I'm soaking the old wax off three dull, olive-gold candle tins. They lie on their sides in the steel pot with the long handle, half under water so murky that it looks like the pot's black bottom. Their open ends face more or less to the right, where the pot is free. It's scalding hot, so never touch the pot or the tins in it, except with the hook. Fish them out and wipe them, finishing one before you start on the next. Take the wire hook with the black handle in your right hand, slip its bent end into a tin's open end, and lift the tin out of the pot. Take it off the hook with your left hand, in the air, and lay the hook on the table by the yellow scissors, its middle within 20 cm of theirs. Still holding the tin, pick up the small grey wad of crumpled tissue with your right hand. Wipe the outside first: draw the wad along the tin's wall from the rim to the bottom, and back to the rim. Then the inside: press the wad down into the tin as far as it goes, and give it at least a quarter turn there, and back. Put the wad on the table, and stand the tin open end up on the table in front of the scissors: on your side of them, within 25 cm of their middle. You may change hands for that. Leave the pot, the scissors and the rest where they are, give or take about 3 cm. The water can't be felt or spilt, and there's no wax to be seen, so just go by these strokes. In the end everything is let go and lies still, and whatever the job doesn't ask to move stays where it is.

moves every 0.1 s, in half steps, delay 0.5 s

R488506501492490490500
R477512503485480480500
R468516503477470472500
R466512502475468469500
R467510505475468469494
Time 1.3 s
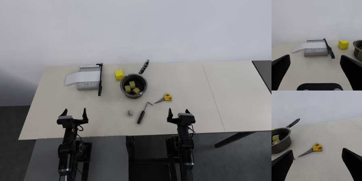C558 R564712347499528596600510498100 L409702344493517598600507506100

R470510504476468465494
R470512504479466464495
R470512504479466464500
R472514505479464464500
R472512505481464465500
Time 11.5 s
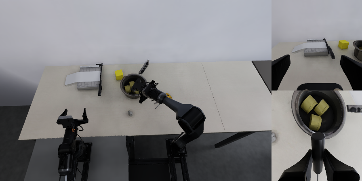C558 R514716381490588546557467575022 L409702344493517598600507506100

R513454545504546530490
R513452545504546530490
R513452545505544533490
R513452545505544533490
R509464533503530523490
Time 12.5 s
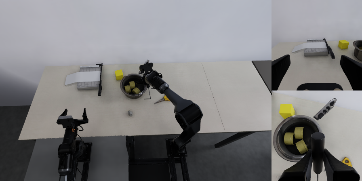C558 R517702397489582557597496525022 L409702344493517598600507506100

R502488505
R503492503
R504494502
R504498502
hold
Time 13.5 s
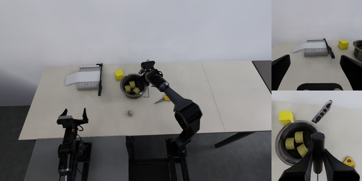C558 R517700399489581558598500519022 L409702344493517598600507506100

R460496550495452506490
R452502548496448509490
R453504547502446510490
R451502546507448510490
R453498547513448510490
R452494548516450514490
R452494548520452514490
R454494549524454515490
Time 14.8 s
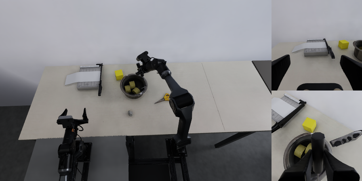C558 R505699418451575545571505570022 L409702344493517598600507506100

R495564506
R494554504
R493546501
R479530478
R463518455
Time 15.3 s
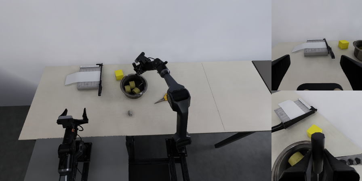C558 R498708425437566541555501584022 L409702344493517598600507506100

R451506438 L514500508489510506500
R442490430 L529502518475520511500
R458476452 L541498525468526516500
R477472474 L547492528468530518500
R491464491 L549492529470532522500
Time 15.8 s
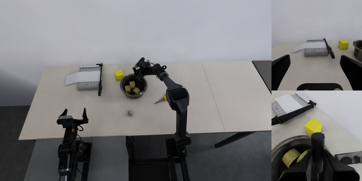C558 R498719424438566541556501583022 L409702344493517598600507506100

R497458497 L552494530471532524500
R496446498 L553496533472534527500
R494438495 L555494534476534529500
R494420495 L550494531481528527500
R496410494 L544494529485524524500
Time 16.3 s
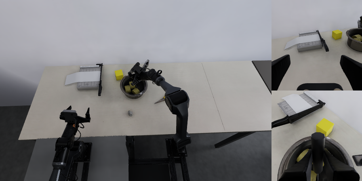C558 R491718414437566541555500584022 L415703348504535594599514490100

R495400496 L539494526488520521500
R498420495 L529494519492514514500
R506422496501504503490 L534494522493516516500
R511420500501506503490 L540496527491520520500
R511422500501508503490 L540494527493520521500
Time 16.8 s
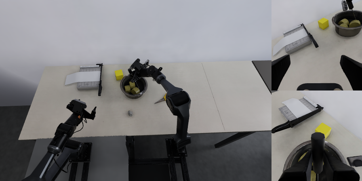C558 R491709415437566542555500583022 L426703354517553583589527465100

R516434503505522504490 L549494533493524525500
R520450505508536506490 L560494538495528531500
R521460507510544507490 L570494545496530538500
R520466509512548508490 L574492549498530539500
R522468510512548508490 L574492551502528538500
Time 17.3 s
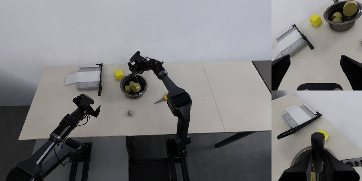C558 R491694416438566543557500582022 L433703358519561576580535451100

R524468511514548508490 L574494551505526537500
R514472508512534508490 L553494537504518526500
R512472508512532508490 L553492537506516527500
R513470506513532506490 L559492540507518527500
R512474503510528507490 L552494535508516526500
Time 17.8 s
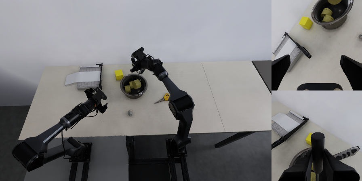C558 R497686418451564560576498565022 L445704366519570569558549435100

R512472503512530508490 L557492539512516527500
R514472504511532505490 L564492544513516530500
R513476501508530506490 L558492542513512525500
R516476503509530504490 L560492542515512524500
R514480504509532504490 L564490544519512526500
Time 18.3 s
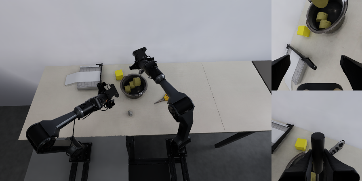C558 R501684421469559574591496541022 L458704375514571569536561429100

R513486506507530503490 L561490541518510523500
R513488506507532503490 L564490544520510524500
R515488507507532503490 L566490547522508525500
R514488504505530502490 L561492545522508523500
R508492501504520500490 L562494548522506523500
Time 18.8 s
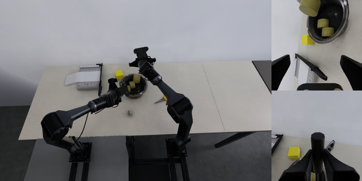C558 R505679422485553583598496520022 L470704383509568573516571431100

R501496498503508499490 L559498549523504521500
R496500498 L557498548523504521500
R495500498 L538496533518502515500
R493502497 L529496528517500512500
R493502497 L525496527516500509500
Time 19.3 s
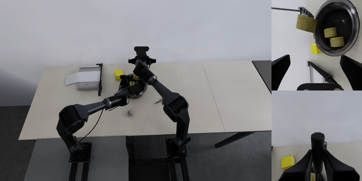C558 R509676423503549587600498498022 L484704392505560580496580440100

R495502498 L525498527514498508500
R496502498 L522498523512498508500
L518496519511498505500
L515494516511500505500
L514492513511500505500
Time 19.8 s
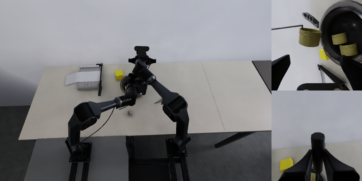C558 R509676424505548587600499495022 L493707400501551586483585450100

L514492513509498504500
L514492513510498502500
L511492509508498501500
L506490505506498501500
L504488502504498500500
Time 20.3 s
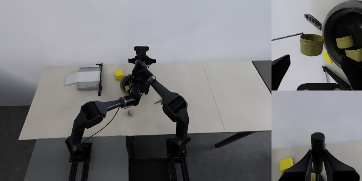C558 R509676423505548588600498495022 L497709404500546589477586455100

L502486501
L502486501
L502488501
L502490501
L500494500
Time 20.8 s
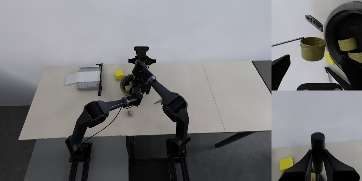C558 R509676423505548587600498495022 L498710406499543590475587458100

hold
hold
hold
hold
L507514527501508498492
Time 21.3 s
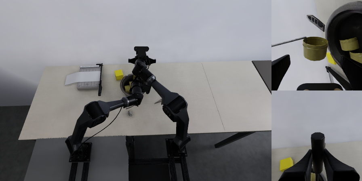C558 R509676423505548587600498495022 L499709406498542591476588459100

L514526552500516496492
L521536571499522493495
L512534567498516495493
L508526554499510497493
L508514532499506497486
L507506514499504497489
L506502505498504499495
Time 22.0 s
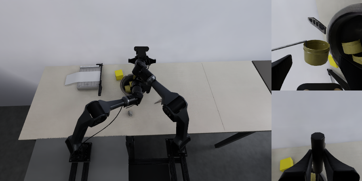C558 R509676423505548587600498495022 L501711410503541591474588461093

L503500503
L504500502
L504504502
L504502502498502499460
L502502501498502499460
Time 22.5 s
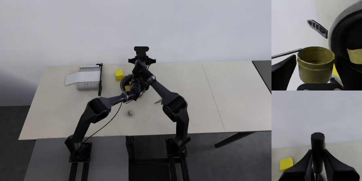C558 R509676423505548587600498495022 L501715418507541591474589462076

L500502500498500499460
L498502499500500500460
L498500499500500500460
L498500499500500500460
R506508501 L493500501
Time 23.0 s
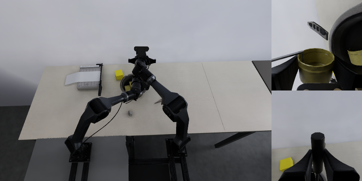C558 R509676423505548587600498495022 L502715418509542590474589462062

R512518499 L487498501500498500490
R532520497 L471494502500494500490
R551514494 L454488504499492502490
R569508492496502494490 L432482496498490504490
R577506491493502486490 L415478488498488504490
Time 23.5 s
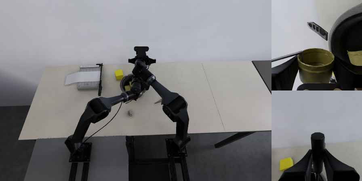C558 R509676423505548587600498495022 L502715418509542590474588461061

R576508488488500477490 L407478482498488505490
R558508489490500482490 L428482485498490504490
R548518482486496483490 L429482481498492504490
R546526475484496482490 L424484474497492503490
R549532469481494478490 L415486470495490502490
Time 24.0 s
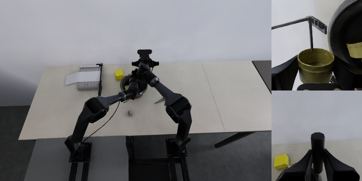C558 R515681422506550586600494497022 L495714418506544590474588459061

R550542461477490474490 L427490472487496490490
R554550454473488472490 L446496473478504475490
R540536465480492480490 L470500480481506478490
R541540463479490479490 L477502479481510474490
R543544458475488478490 L473506472481510469490
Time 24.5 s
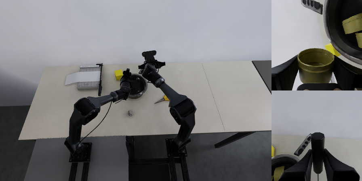C558 R526685419510556582598479502022 L480711414500546589474586455061

R537534466480490482490 L482506477485510476490
R539540463478490481490 L481506474485508471490
R544546456474488480490 L478506470484508467490
R539538463479490484490 L484506473486508472490
R540542459475490482490 L481504474491506467490
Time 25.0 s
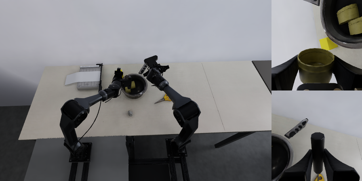C558 R533694412514566574592464515022 L470709410508555583486583446061

R545546454473488481490 L478506470490506463490
R538538460476490485490 L484506473492506468490
R542544455474490484490 L483504470495504467490
R546550453472488483490 L479502469498502462490
R540542459475490487490 L485502471500502467490
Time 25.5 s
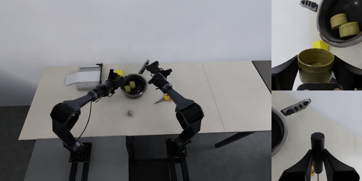C558 R540702405516574565584455531022 L465710406523560576500578438061

R542546455473490488490 L481500474503498464490
R544548452469488486490 L477498472504494462490
R539542456474490488490 L483496475504496467490
R541548453470488489490 L478496475509492467490
R543552449467488490490 L476496471512490464490
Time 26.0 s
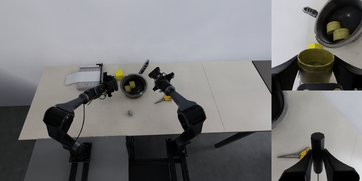C558 R547711397520582554574451547022 L461711400539557573516573434061

R538544454471490491490 L477496474511490470490
R540550450468490492490 L473494472514486469490
R544556445466490493490 L467494470517484468490
R540550450469490495490 L470494473517484472490
R540556446464490497490 L481492485512488483490
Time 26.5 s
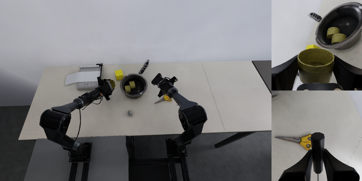C558 R554720389522588542563454563022 L456712395547546575535569436061

R543562445461490498490 L490496493506494492490
R539558447463492499490 L495502496
R538564445462492502490 L498504495
R535566446461492504490 L500506496
R531560450463494505490 L499506497
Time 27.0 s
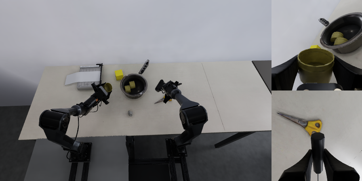C558 R562728381524593528554464576022 L451712390548529583553565446061

R521560459466494507490 L499504497
R513554466469494506490
R509552471473494507490
R506544476475496506490
R506530483482498505490
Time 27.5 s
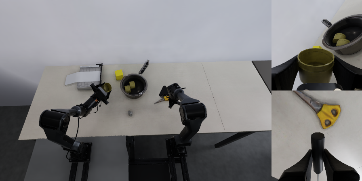C558 R568738375523597511547479586022 L450711389547527584556565448061

R503524488489502504490
R500520491492504503490
R499522493495506502490
R500524491495506502490
R499524493497506503490
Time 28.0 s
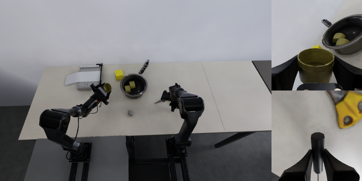C558 R572749369520598495539497592022 L450712389547527584556565448061

R500522491497506503490
R500518489495506502490
R501512487495506502490
R502510486495506502490
R501508487495506502490
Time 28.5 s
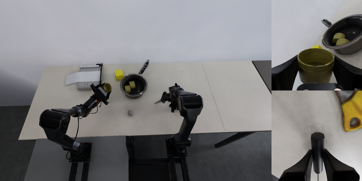C558 R572752369519598492538500592022 L450712389547527584556565448061

R501508487495506502490
R502508486495508502490
R501506487496506500490
R500504491
R500502496
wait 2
